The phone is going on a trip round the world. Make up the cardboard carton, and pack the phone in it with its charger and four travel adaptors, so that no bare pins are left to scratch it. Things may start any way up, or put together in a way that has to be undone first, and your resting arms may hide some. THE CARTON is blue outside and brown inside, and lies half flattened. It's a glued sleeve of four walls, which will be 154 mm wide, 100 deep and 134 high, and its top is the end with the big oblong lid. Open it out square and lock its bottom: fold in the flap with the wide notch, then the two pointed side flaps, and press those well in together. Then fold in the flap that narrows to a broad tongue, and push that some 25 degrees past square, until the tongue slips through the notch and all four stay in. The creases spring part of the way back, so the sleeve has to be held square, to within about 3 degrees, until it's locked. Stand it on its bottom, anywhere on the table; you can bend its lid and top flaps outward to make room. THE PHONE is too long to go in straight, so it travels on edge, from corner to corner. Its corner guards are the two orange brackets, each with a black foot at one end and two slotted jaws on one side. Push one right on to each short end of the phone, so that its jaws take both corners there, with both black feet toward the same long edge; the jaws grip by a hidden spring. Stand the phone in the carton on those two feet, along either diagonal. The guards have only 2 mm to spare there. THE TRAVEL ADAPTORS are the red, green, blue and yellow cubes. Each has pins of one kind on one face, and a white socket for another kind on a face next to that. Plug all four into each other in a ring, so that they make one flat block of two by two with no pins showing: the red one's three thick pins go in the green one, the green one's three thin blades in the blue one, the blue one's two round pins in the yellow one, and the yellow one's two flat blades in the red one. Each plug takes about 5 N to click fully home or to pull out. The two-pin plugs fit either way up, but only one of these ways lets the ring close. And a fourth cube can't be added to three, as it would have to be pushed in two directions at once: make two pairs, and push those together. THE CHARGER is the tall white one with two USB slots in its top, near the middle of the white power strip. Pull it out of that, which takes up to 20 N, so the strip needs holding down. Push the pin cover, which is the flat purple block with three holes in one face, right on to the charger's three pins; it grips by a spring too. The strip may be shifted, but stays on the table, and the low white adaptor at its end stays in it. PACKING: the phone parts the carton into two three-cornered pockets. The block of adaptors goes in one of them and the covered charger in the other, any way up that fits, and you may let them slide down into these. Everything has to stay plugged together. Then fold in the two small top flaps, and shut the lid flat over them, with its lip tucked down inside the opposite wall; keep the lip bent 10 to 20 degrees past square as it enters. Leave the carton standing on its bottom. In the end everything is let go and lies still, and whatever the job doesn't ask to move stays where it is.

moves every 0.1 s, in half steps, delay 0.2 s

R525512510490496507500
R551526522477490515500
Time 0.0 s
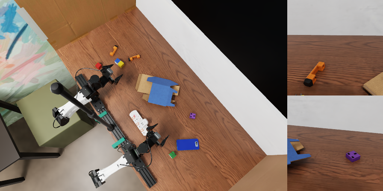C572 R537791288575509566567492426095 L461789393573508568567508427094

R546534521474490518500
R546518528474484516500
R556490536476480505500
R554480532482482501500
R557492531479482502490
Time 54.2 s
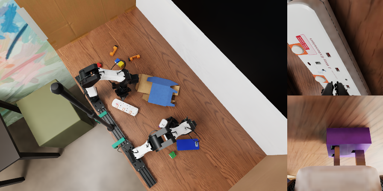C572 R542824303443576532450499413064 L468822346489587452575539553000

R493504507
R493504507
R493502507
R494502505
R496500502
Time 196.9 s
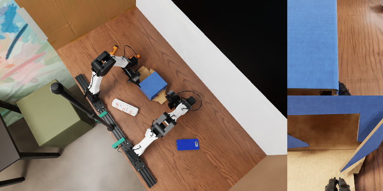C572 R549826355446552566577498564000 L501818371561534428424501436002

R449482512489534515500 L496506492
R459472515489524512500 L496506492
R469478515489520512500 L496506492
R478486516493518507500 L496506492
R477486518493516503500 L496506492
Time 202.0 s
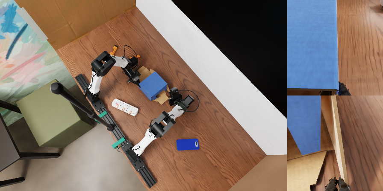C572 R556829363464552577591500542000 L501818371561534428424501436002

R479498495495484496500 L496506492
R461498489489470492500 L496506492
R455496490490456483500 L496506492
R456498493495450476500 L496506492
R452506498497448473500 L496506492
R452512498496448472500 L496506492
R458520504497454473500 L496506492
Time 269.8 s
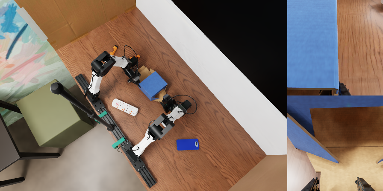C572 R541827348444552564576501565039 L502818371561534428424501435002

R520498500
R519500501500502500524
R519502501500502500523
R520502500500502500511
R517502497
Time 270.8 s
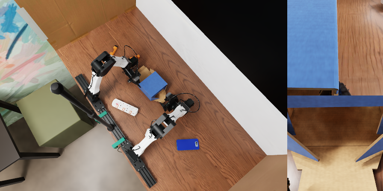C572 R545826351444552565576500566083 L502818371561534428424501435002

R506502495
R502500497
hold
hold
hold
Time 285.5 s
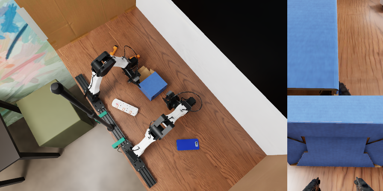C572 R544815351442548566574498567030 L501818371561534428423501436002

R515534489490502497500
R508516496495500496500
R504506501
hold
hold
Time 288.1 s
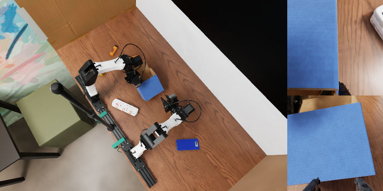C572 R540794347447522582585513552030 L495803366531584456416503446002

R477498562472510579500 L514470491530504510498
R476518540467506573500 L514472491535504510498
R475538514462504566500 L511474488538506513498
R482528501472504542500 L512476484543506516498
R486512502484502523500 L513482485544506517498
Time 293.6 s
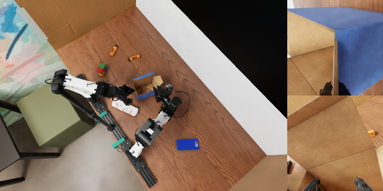C572 R525787361445508583575548545030 L489799357575559530445581479002

R470478565502506501500
R472478576503506500500
R476488581500508503500
R485498568498508503500
R490498565499508504500
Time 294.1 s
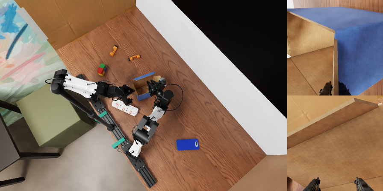C572 R515785372444509583575548546030 L489799357575559530445581479002

R497494565500508503500
R502494551500506503500
R502502546
R501506543
R498510543
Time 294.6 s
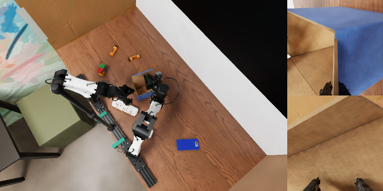C572 R510786382445509583575548544030 L489799357575559530445581479002

R499506536
R501508533
R502508528
R502510528
R503510527
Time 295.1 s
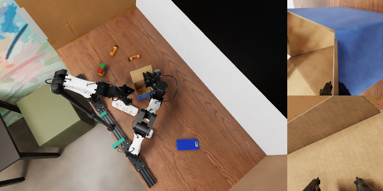C572 R509788387446509584576548544030 L489799357575559530445581479002

R502510528
R502510528
R504506522
R504504518
R505502516
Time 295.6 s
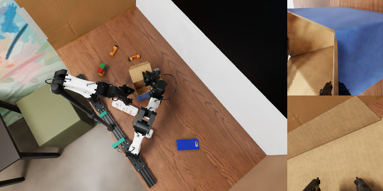C572 R508790390446509584576548544030 L489799357575559530445581479002

R507502515
R507502515
R505502511
R503500507
hold
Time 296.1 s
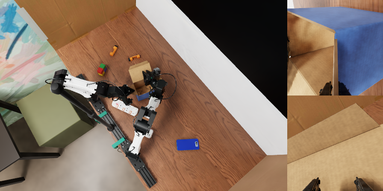C572 R508790391446509584576549543030 L489799357575559530445581479002

hold
R510496483
R519492467
R526486440 L500500500500500500518
R534480416 L500500500500500500518
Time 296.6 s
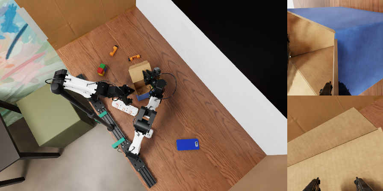C572 R508790392447508584576550543030 L489799357575559530445581479002

R533466417 L499500502500500500512
R529448415505498496500 L498494506
R523442410509496494500 L499494509
R518446417509494494500 L499494509
R512458439506494495500 L483482500
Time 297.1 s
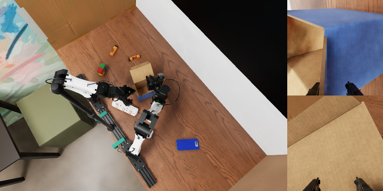C572 R514792382449511585575553538030 L490800356575560528443580479019

R499470460506494495500 L471474492
R492478470504494495500 L471466492
R494480474504496495500 L482464494499496492500
R496476475505496496500 L490462497499494492500
R496476475505496496500 L491460499499494492500
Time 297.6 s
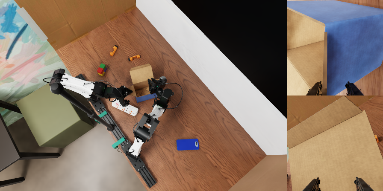C572 R517788375449510585576552540030 L485799354574562527441578481019

R500478480505496496500 L496460499499494492500
R499486487 L498458499498494489500
R500496493 L500458497498494489500
R500504497 L497458498498494489500
L498458499498494489500
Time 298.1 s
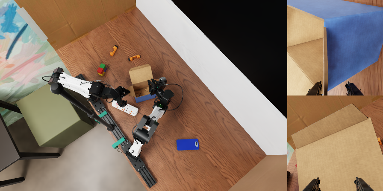C572 R517785372447508585576549543030 L480797353573563527440578481019

L503460502498494489500
L508464503497494490500
L508468503497494490500
L509470501499494492500
L509472501499494492500
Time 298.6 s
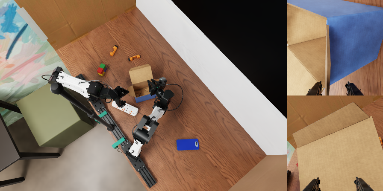C572 R517785372447508584576549543030 L479795352574562528441578481019

L509472504499496492500
L508478503497496493500
L504488501
L503492500
hold
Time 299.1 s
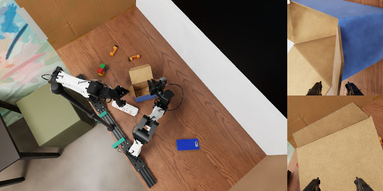C572 R517785372447508584576549543030 L480792352575560528444580480019

hold
hold
L490494520494494498500
L479490539488488496500
L471488558479482495500
L468492561473482493500
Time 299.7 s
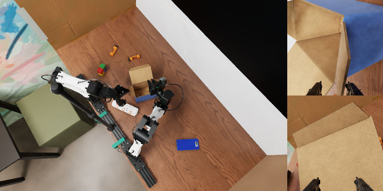C572 R517785372447508584576549543030 L479791354575559530446580476019

L470502562470486493500
L475510558470490493500
L483518534474500498500
L488526531472504497510
L489530539471502496510
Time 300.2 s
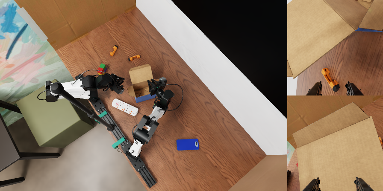C572 R517785372447508584576549543030 L472787373571558539462579452019

L490530537472502494505
L496536536469504495506
L498538540469502492506
L500536537471500492500
L499534539471498492506
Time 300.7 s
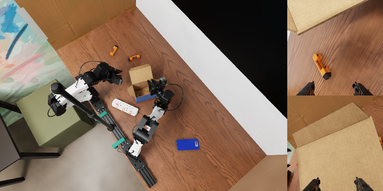C572 R517785372447508584576549543030 L467790387569562539473571435032

L499532546471496489506
L499528546473494490500
L501522550475494487507
L502518556475490484506
L502514551476490485500
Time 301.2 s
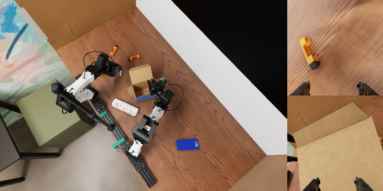C572 R517785372447508584576549543030 L465798400566567534483557420040

L504520552472488484506
L504522560472484484506
L502522556473484486500
L503526554472484484500
L505528561470482483500
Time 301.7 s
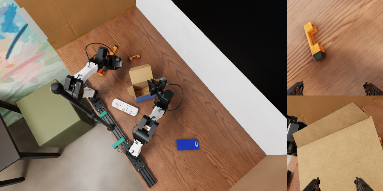C572 R517785372447508584576549543030 L464803415565569532497545411050

L504528555472482484500
L507534552472482484500
L509538556470480483500
L510536551472482484500
L516544539471480486500
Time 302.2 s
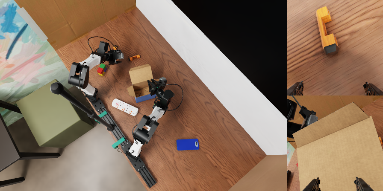C572 R517785372447508584576549543030 L464809427564570531511531406050

L522542528473482486500
L525542520475484487500
L525540510475488490500
L526532499480490490500
L525524489484492491500
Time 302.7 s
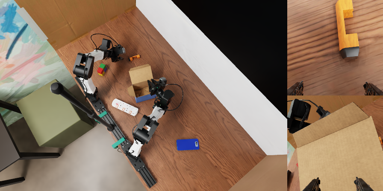C572 R517785372447508584576549543030 L466818438564571530528515405050

L522522484485494494500
L516526477484494495500
L512532477485494497500
L512532477485496497500
L510538470482496497500
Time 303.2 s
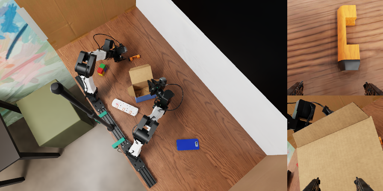C572 R517785372447508584576549543030 L470820439565570530535508407050

L506540467484498498500
L502536470486500499500
L500534470487502501500
L498532472489502502500
L498530472490502500500
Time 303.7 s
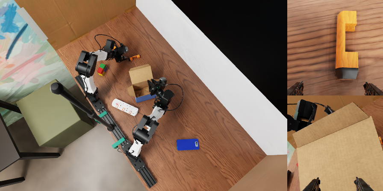C572 R517785372447508584576549543030 L472821439565569530538504408050

L498530472490504500500
L498530472492504501500
L499524477492504501500
L502512484
L501504491
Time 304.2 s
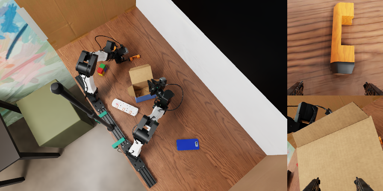C572 R517785372447508584576549543030 L472824437565571528539502408050

L502502494
L501500496
hold
hold
hold
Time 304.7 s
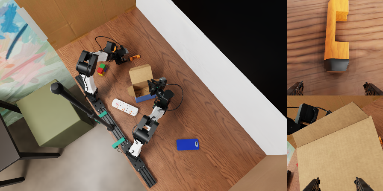C572 R517785372447508584576549543030 L472825435565571527538500407050

hold
R518506476489510502500 L514514505
R535512451479518505500 L529528511
R539498447483518500500 L531532515
R541470443491520491500 L528526520
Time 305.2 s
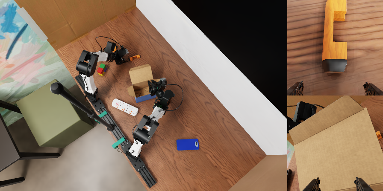C572 R517787371447510584574553540030 L472825435565571526537500407050

R541464441491518489500 L525512530504494498500
R536472444493516490500 L523504534506494499500
R541478443491518489507 L520500534506494499500
R540486438484518491507 L520496534507494497500
R536482444488516489500 L517498532506494499500
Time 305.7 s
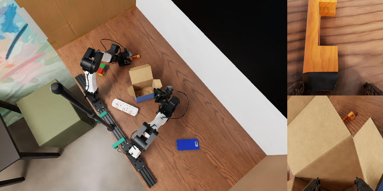C572 R528793358460527588574566513031 L478834434566572522534498406050

R540478445491516486509 L510498527504492501500
R541482443487518488509 L505498524503492500500
R538482448487516488500 L502498521502492501500
R545480448488516486509 L500498520502492501500
R549476446486516485509 L500498520502494501500
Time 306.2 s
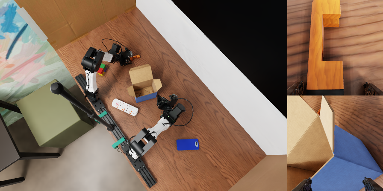C572 R536797344471543586570571489045 L480834436567571523534499406050

R550468455490514483500 L500498520502494501500
R554464456490514480509 L501498518502494501500
R555466451486514482509 L499498512
R552466456487512483500 L500498507
R556470454487514481508 L499498504
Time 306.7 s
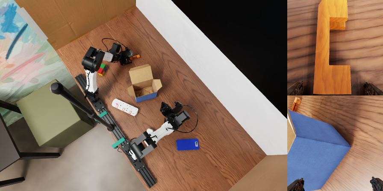C572 R544802331479557579563570466060 L480834438566571525535500406050

R558474451483514483508 L500498503
R551478453483514485500
R557480452483514485509
R559490446478516489509
R555492451480514490500
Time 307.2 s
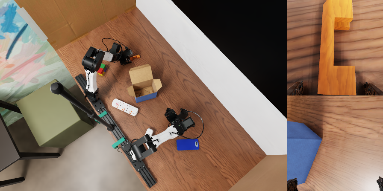C572 R553803319488570571557563448072 L480834438565571526537500407050

R556500449477514491509 L502498501500500500460
R557504445475516494509 L502498501500500500460
R554502450477514494500 L501498498501502498471
R557504445476516492508 L501498498501502498473
R558506441474516496508 L501498498500502500473
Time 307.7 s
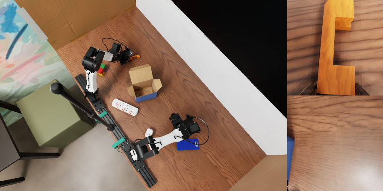C572 R562805307495581559547554430087 L480834439565571526537500407027

R554504446476516495500 L501498498500502500473
R557506445474516496500
R558506441472518497500
R554504446475518497500
R555508441474520496500 L500476500
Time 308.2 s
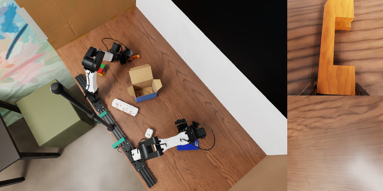C572 R570809295499590544537541417094 L480834439565571526537500407027

R555510438471522499500 L500454500
R553508444474520498500 L498444499
R556512439471520499500 L502436501502496497490
R556514437471522499500 L506428509502492494490
R554512443474520498500 L506432512499490494490
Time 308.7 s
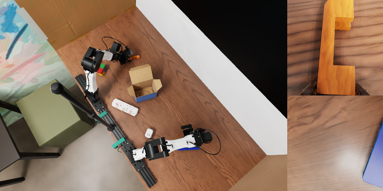C572 R579814283500596527524526407094 L479832437563574522537496407027

R551520440471522499500 L506442512492482494490
R551528440468524499500 L505452511484474495490
R544524450471520499500 L503458510485474497490
R533516462478516499500 L503456512481470496490
R526506474484512495500 L503456512478464496490
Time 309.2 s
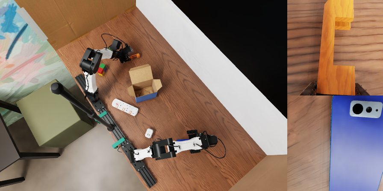C572 R588820272499600510510510401094 L480827437562576520544488411027

R523496485490506493500 L504454515474460496490
R519492491495504494500 L502454514471458496490
R517488497496502495500 L501456516471458496490
R516488499497502493500 L502460514470456498490
R516488499499500494500 L499466514468456497490
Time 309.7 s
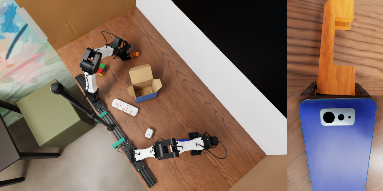C572 R589824267497600502505502400094 L480823437557581516561471426027

R514490501 L498472513467456498490
R513490499 L498480513464456499490
R507494500 L497486510463456500490
L497490510461456499490
L499490509461456499490
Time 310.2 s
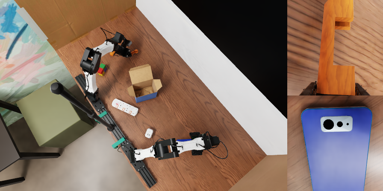C572 R591822267500600501504501400094 L480817438554584510576457451027

L499488512461456499490
L499488512461456499490
L498486513462456497490
L497486515461456496490
L494486515460454498490
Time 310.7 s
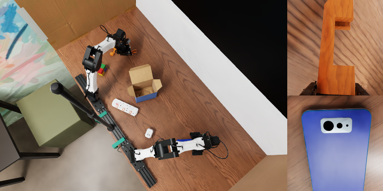C572 R592822267500600501504501400094 L481816438550587502585451479027

L495488516460454498490
L497488515460456498490
L497488515460456498490
L495490516460456498490
L494490515460454498490
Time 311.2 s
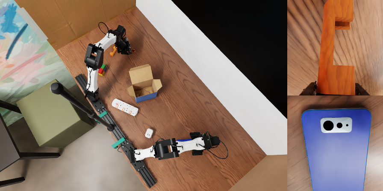C572 R591822267500600501504501400094 L481813439550586493586451513027

L495490516460454498490
L495490514460454498490
L497490515458456499490
L497490515457456498490
L497492518458456499490
